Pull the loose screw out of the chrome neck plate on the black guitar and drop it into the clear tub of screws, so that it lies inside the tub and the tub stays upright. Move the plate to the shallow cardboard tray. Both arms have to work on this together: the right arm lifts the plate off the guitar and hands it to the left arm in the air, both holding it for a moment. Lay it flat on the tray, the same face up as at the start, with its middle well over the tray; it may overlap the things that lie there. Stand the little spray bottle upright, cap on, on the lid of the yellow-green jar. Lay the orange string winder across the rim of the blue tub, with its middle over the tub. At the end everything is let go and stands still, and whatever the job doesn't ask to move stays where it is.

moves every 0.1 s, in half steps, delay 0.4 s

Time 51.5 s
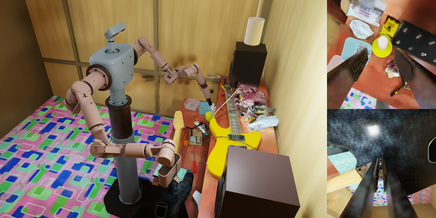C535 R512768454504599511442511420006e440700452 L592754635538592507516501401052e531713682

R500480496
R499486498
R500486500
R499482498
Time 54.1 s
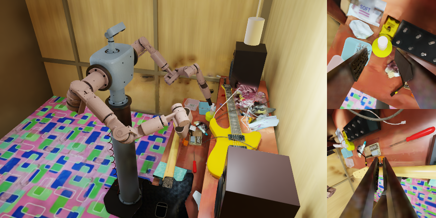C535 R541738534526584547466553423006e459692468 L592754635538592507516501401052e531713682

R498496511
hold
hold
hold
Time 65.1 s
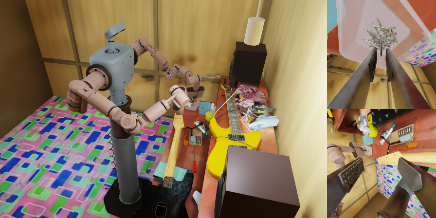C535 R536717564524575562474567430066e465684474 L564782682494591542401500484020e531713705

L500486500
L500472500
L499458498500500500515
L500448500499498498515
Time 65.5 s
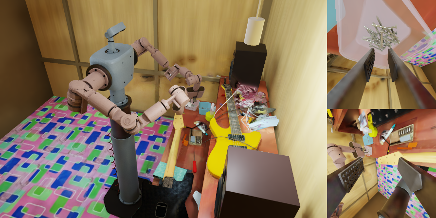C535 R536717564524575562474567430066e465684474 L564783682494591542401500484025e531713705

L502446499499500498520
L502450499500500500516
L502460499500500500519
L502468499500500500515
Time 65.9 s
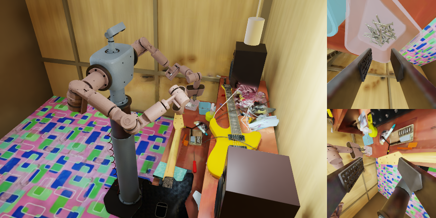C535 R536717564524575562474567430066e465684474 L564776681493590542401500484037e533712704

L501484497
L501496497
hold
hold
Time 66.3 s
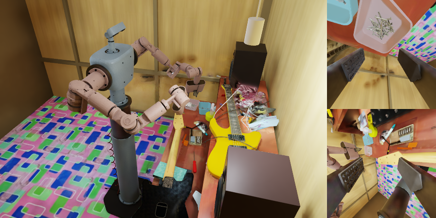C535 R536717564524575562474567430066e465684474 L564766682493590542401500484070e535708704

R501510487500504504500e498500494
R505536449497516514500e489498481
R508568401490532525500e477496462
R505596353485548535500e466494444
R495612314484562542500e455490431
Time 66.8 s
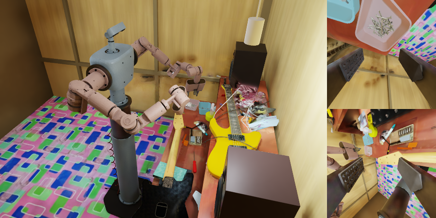C535 R536717564524575562473566430066e465684473 L564765682493590542401500484070e535708704

R477618282483570545500e444488425
R457616264480576544500e437486423
R435608257479580542500e432484427
R417592266480578539500e431482434
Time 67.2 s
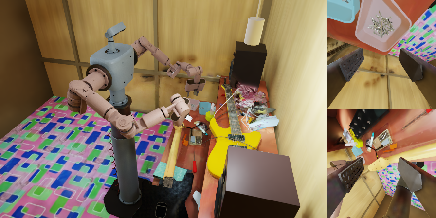C535 R536736536522585548434549442066e458682463 L564765682493590542401500484070e535708704

R408576287483572534500e434482443
R411556324484562527500e443484455
R425538368488546519500e456488467
R453520419492526512500e472492481
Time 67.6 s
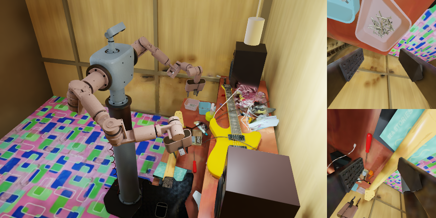C535 R523759486513596524402516489066e446679449 L564765682493590542401500484070e535708704

R482508468497510503500e489498493
R498502494
hold
hold
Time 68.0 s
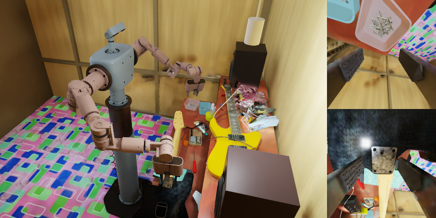C535 R509767459505599512402502521066e436677441 L564765682493590542401500484070e535708704

hold
R498502501
R498504501
R500504500
R501504502
R499504503499500503500
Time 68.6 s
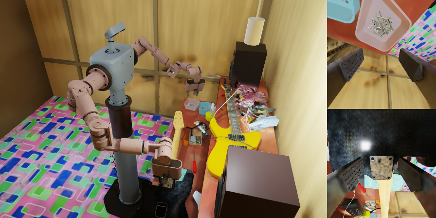C535 R508768456504599511403502524066e435677441 L564765682493590542401500484070e535708704

R498504501
R501504502
R501506502
R499506503
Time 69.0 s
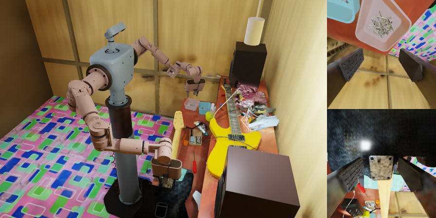C535 R508769457504599511403501524066e435677441 L564765682493590542401500484070e535708704

hold
R500502500
R499504498
hold
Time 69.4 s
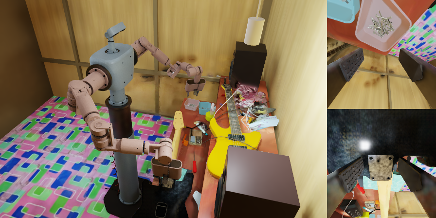C535 R507769457503599511403501524066e436677441 L564765682493590542401500484070e535708704

R500504500
R500504500
hold
R500502500
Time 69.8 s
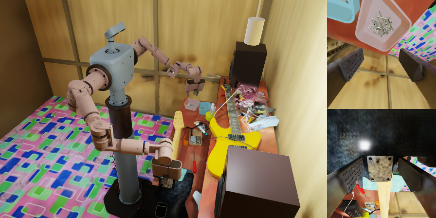C535 R507770457503599511403501524066e436678441 L564765682493590542401500484070e535708704

R500504500
hold
R500504500
R501504502
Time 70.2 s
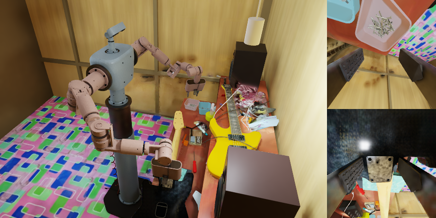C535 R507770457503599511403501524066e436678441 L564765682493590542401500484070e535708704

hold
hold
hold
R500498500
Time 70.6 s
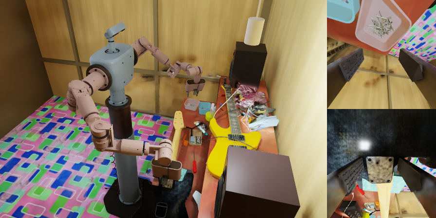C535 R507771457503599511403501524066e436678441 L564765682493590542401500484070e535708704

R497496499
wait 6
R500502500
hold
hold
hold
hold
hold
R500502500500500500495
R500502500500500500495
R500500500500500500491
R500500500500500500491
R500502500500500500491
R500500500500500500491
R498500501500500500491
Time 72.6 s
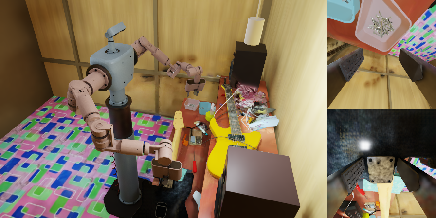C535 R508771457504599511403501524057e436678441 L564765682493590542401500484070e535708704

R498502501500500500495
R500500500500500500495
R500500500500500500495
R500502500500500500505
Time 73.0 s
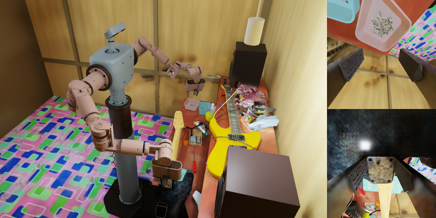C535 R508771457504599511403501524050e436678441 L564765682493590542401500484070e535708704

hold
hold
hold
hold
hold
R500498500
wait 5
R500492500
R499486498
R500478496
R500472496
R486462503
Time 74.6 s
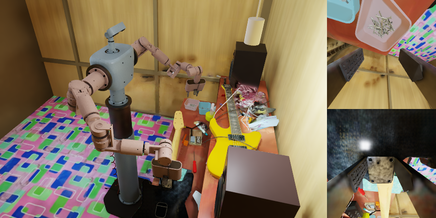C535 R508771457504599511403501524050e436678441 L564765682493590542401500484070e535708704

R472456510
R464450511
R462448512
R469454509
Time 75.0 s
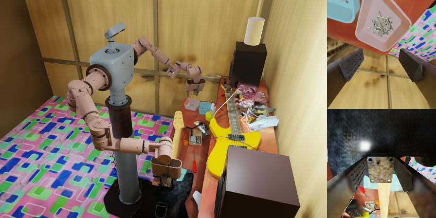C535 R506766457503599511403501524050e434676440 L564765682493590542401500484070e535708704

R475464507
R486480503
R497494499
hold
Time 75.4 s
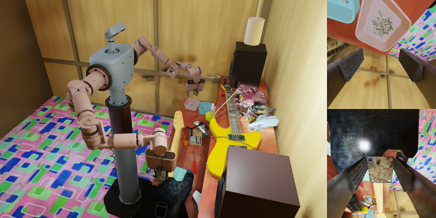C535 R499756460504599511403501524050e429671436 L564765682493590542401500484070e535708704

hold
hold
R512498510e508500504
R547496540504498494500e534504517
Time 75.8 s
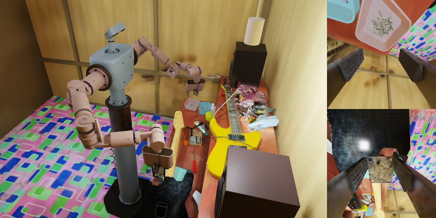C535 R497753461504599511403501524050e428669436 L564765682493590542401500484070e535708704

R590492582511498490500e564508534
R621486624515498488500e594512557
R640480664518496485500e613512580
R645474700522494485500e618512599
R633468726523494487500e617510619
R613462742524494489500e604508632
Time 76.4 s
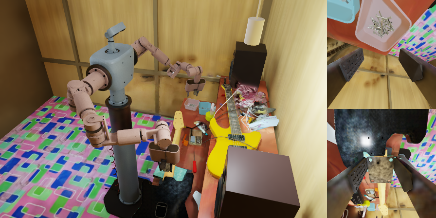C535 R509752472508598515403504524050e436670441 L564765682493590542401500484070e535708704

R588460743524494491500e588504634
R562464729524494495500e570502630
R539468697520494497500e551500615
R520474652515496499500e533498588
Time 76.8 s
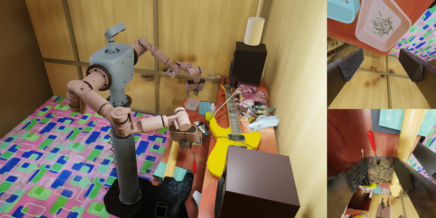C535 R538746513517594531403511523050e459672461 L564765682493590542401500484070e535708704

R506484592508498499500e518498553
R501494536e505500519
R501498508
hold
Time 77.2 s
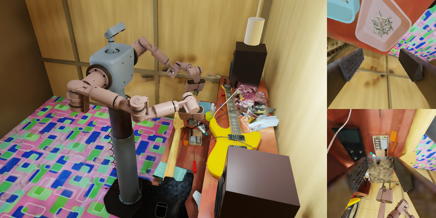C535 R551739560519586547403510521051e473673486 L564765682493590542401500484070e535708704

hold
hold
L504496471493502498500e504498488
L516486387477510496500e511486449
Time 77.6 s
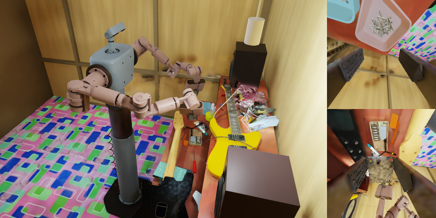C535 R551738565520585548403510521051e474672491 L564765682493590542401500484070e535707703

L521464287459520494500e521468401
L514428209446528492500e521448362
L490386169439534491500e514426343
L486420301464522494500e505450404
L466408312468522495500e496444408
L439374260459530494500e487424383
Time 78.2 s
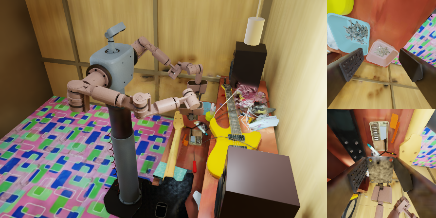C535 R551738565520585548403510521051e474672491 L567760650500598522400501493070e537703691

L423364270459532494500e480422388
L444412365475520496500e484450433
L475464450490508497500e493480475
L495494491
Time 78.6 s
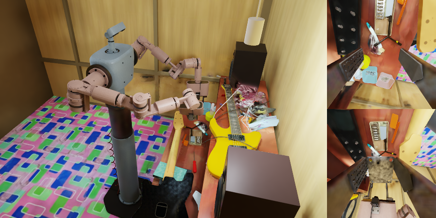C535 R551738565520585548403510521051e474672491 L562739600505599490401506511070e538691668

hold
hold
hold
L498518490e495506493
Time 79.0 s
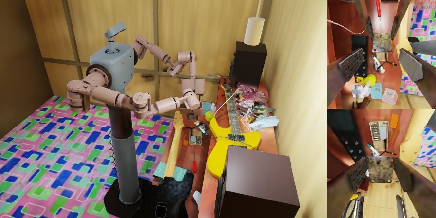C535 R551738565520585548403510521051e474672491 L553724575506596474403512522070e536681654

L498552473e486522486
L498560471e486526484
L494532485e492512490
L497506497
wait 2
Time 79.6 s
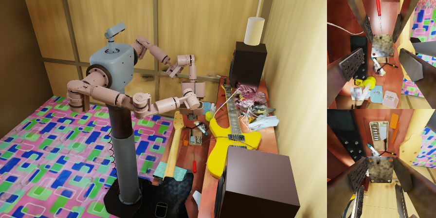C535 R551738565520585548403510521051e474672491 L553730572506596474403512522070e535684653

hold
L500500500500500500466
L500500500500500500466
L500500500500500500486
L500500500500500500486
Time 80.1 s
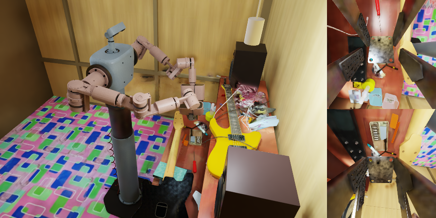C535 R551738565520585548403510521051e474672491 L552733571506596474403512522070e534685652

L500500500500500500486
hold
hold
hold
hold
R500500500500500500490
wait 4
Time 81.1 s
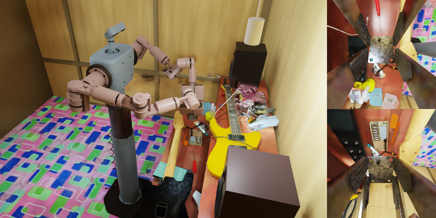C535 R551738565520585548403510521051e474672491 L552733571506596474403512522050e534685652

R500500500500500500514
R500500500500500500512
R500500500500500500505
hold
hold
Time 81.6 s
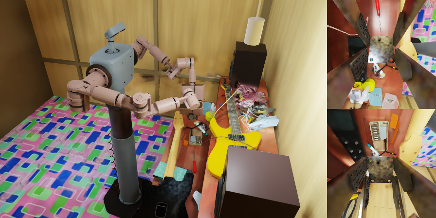C535 R551738565520585548403510521054e474672491 L552733571506596474403512522050e534685652

hold
R493486488
R487470475
R482456462
R477446455
R478444453
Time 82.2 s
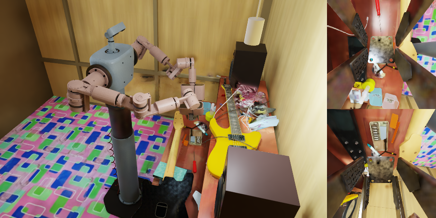C535 R551737564520585548403510522062e474671489 L552733571506596474403512522050e534685652

R479446455
R482456462
R487466471
R493482486
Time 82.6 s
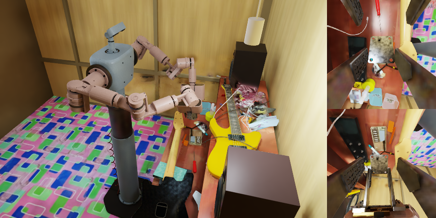C535 R547726556520585548403510522062e471667481 L552733571506596474403512522050e534685652

R499494496
hold
hold
L502514499498502505490e500510506
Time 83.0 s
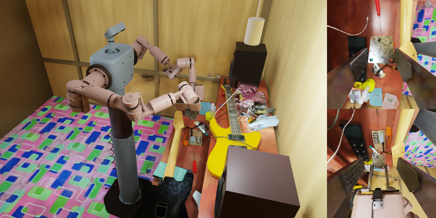C535 R544719550520585548403511522062e469664476 L552733571506596474403512522050e534685652

L502550499488504513490e502540529
L506592504477506524490e501578561
L515626518469506526490e492604588
L527642537462498525490e481618609
L537648559462492518490e467618623
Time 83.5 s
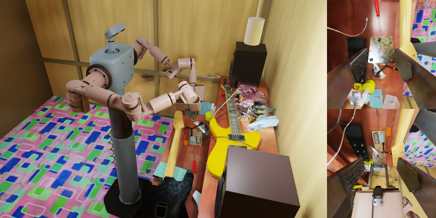C535 R544719550520585548403511522062e469663475 L552735570503596471403510524050e534688655

L548642578467486510490e456604623
L549626586474482503490e452582612
L541600583482482498490e455560591
L527562560491488499490e470534556
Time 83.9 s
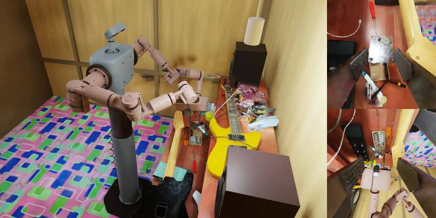C535 R544719550520585548403511522062e469663475 L557760574487585448404501527050e531708672

L510526526e489512521
L501504504
hold
hold
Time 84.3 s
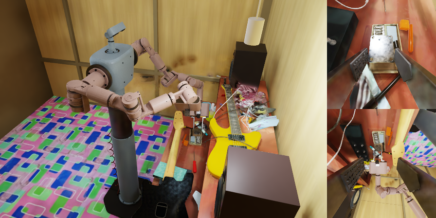C535 R544719550520585548403511522062e469663475 L566783590492574433401504516050e523724693

hold
L500502500
L499504498
L497504499
L497504499
L499504498
L499504498
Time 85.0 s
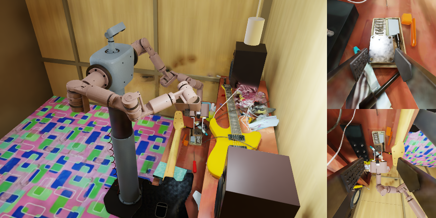C535 R544719550520585548403511522062e469663475 L567785591493573432401504515050e522725695

L499504498
L499504498
L499504498
L497506499
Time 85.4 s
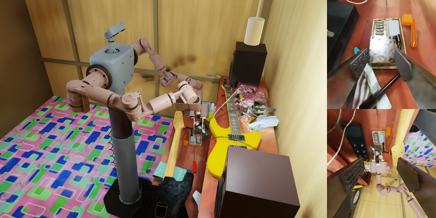C535 R544719550520585548403511522062e469663475 L567785591493573432401504515050e522725695

L497506499
L499504498
L499504498
L500506500
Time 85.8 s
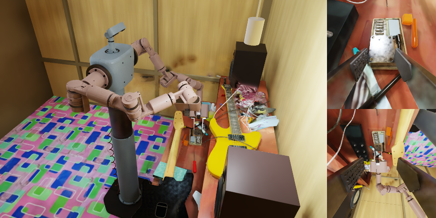C535 R544719550520585548403511522062e469663475 L567786590493573432401504515050e521726695

L500504500
L500504500
L500506500
L498504501
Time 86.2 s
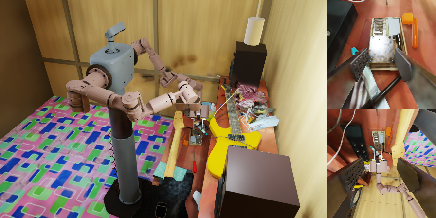C535 R544719550520585548403511522062e469663475 L567787590493573432401504515050e521726694

L498504501
L500506500
L500504500
L500504500
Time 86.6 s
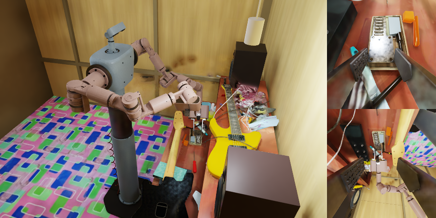C535 R544719550520585548403511522062e469663475 L567788590493573432401504515050e521726694

L500506500
L500504500
L500500500
hold
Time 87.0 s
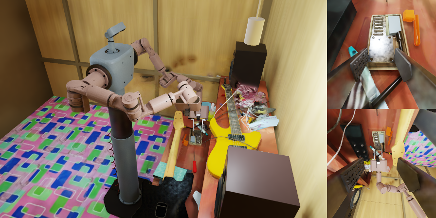C535 R544719550520585548403511522062e469663475 L567788590493573432401504515050e521726694

hold
hold
L500500500500500500514
L500500500500500500509
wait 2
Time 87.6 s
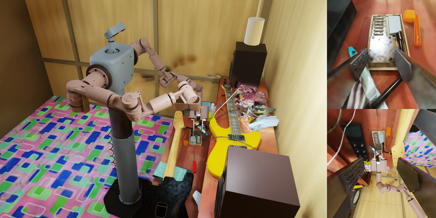C535 R544719550520585548403511522062e469663475 L567788590493573432401504515050e521726694

hold
hold
hold
L502492499
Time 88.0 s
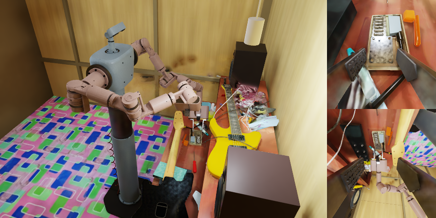C535 R544719550520585548403511522062e469663475 L567788590493573432401504515059e521726694

L500484500
L500470500
L500460500
L502454499
L502450499
L503456501
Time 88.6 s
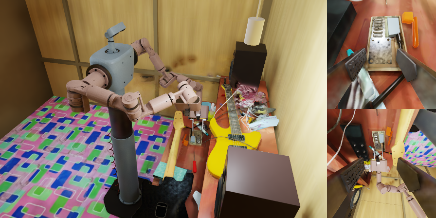C535 R544719550520585548403511522062e469663475 L566787590493573432401504515059e521726694

L503466501
L502482499
L502494499
hold
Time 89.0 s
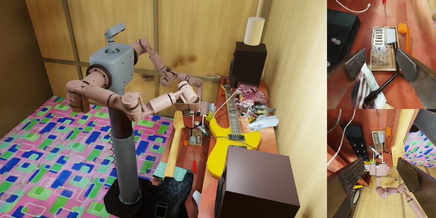C535 R544719550520585548403511522062e469663475 L566777590493573432401504515059e523724695

hold
L493504498498502501500e496504501
L474514493493506505500e487512500
L451528488486512509500e479522501
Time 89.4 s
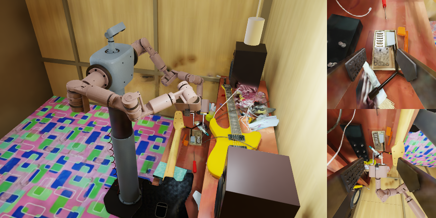C535 R544719550520585548403511522062e469663475 L566774590493573432401504515059e524723696

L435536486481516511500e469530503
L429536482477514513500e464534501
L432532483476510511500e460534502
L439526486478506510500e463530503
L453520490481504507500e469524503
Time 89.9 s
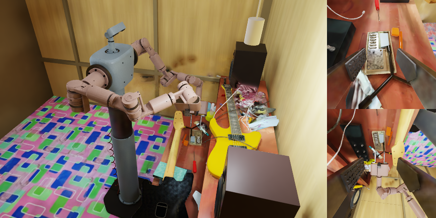C535 R544719550520585548403511522062e469663475 L559778588485568428403503523059e521726696

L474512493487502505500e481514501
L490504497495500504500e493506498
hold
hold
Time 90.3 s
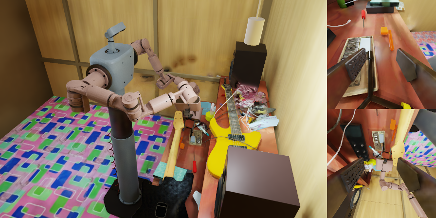C535 R544719550520585548403511522062e469663475 L545784585475553419405502531059e514732697

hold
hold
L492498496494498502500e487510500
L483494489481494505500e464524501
